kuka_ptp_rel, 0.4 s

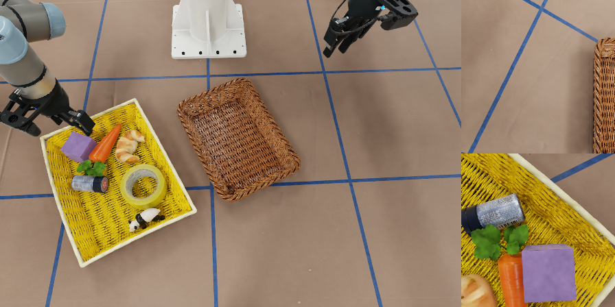R joints 46 -77 110 -88 119 80, 451 -362 112, 0 0 -100, -44 -90 0, 87. L joints -39 -88 -135 -101 -116 -94, 335 322 238, 10 -21 -97, 42 -87 24, 56. Camera 872 2 803, -42 5 -90, 7 100 3

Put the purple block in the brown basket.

R: PTP_REL {A1 0.72, A2 0.61, A3 -1.76, A4 0.68, A5 0.43, A6 -1.71}
R: GRIP(88.0)
L: GRIP(55.4)
